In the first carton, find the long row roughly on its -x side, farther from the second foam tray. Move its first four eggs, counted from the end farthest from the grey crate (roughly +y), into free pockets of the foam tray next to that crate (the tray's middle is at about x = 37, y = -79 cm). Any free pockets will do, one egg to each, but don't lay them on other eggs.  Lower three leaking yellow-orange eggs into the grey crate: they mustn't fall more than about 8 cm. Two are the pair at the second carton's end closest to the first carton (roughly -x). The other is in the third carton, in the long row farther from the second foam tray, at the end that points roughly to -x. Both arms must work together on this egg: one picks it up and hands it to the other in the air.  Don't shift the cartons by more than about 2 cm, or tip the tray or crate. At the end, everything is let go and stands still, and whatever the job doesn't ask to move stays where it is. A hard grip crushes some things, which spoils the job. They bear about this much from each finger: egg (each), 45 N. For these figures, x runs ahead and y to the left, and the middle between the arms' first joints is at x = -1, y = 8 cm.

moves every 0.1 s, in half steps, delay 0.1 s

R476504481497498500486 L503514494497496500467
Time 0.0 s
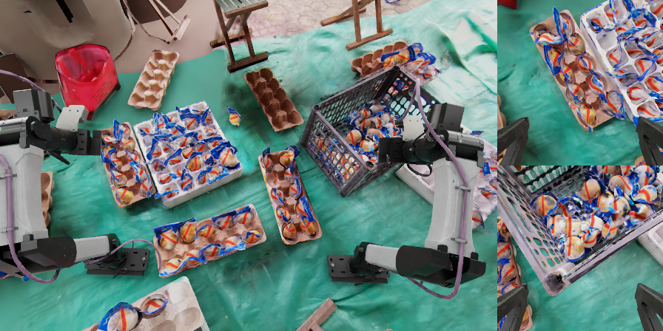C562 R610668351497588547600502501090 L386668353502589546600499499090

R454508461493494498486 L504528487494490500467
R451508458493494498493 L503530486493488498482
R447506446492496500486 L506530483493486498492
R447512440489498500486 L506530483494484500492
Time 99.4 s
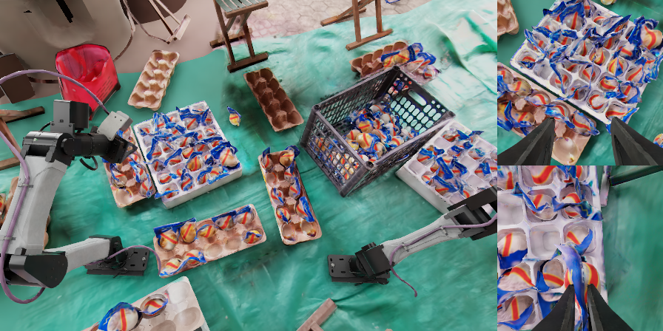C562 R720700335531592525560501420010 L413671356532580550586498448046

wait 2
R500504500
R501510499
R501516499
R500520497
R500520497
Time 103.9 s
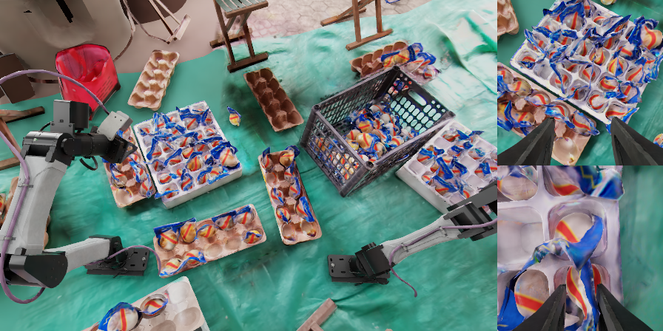C562 R720722335531592525560501420025 L413671356532580550586498448046

hold
R492464500500498500500
R483430500500496500500
R456398501500488500500
R428378500497482500500
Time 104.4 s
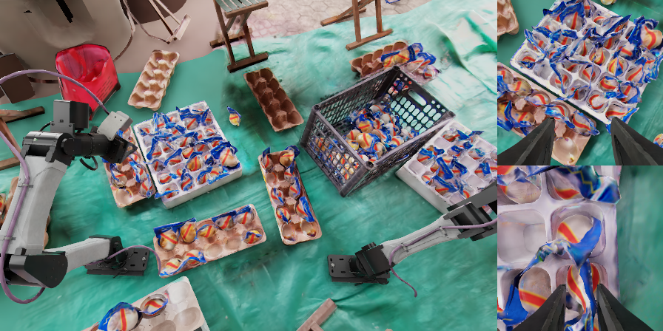C562 R720719335531592525561501421025 L413671356532580550586498448046

R395374499499474501500
R377372505500468500500
R373400510499466501507
R375436507497468506507
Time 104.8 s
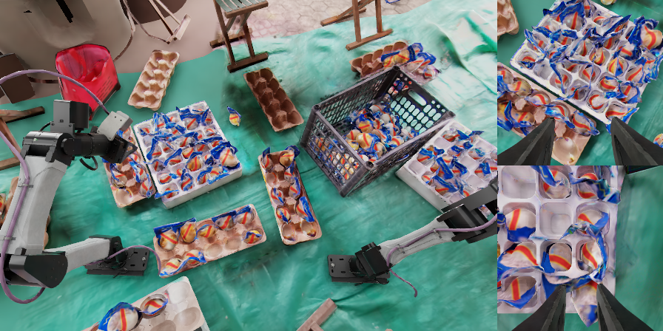C562 R709700335531591527569498428027 L413671356532580550586498448046

R384460504497470508500
R387470501496470510500
R388466503498470507500
R388460503499470504500
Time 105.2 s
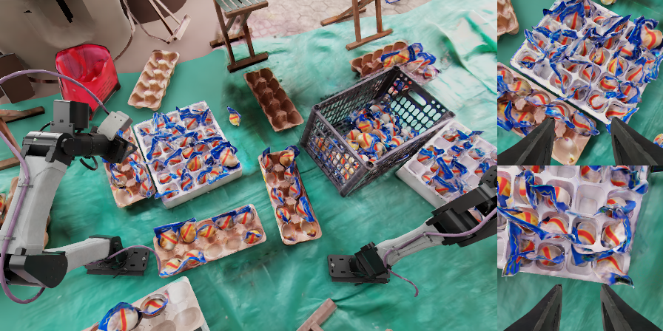C562 R695693335526592528579497438032 L413671356532580550586498448046

R385460503500470503505
R385462503500470503505
R385468503500470506500
R387472501498470507500
